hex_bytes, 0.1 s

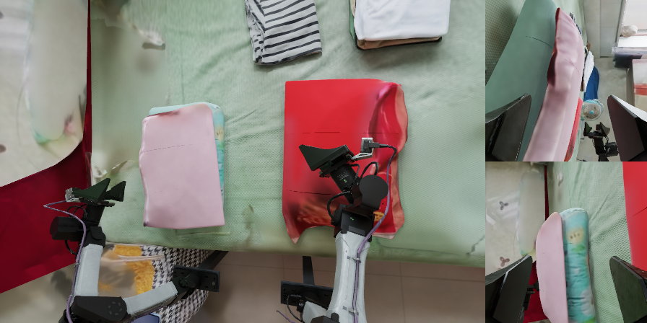R 29 648 59, -50 22 84, 31 95 -6, 87. L -659 640 -44, 20 20 96, 20 -97 16, 87. Camera 855, -26 97 4, 97 26 0

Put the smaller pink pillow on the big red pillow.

6B279E8BB8157D880F0087CE7738138048027F1000
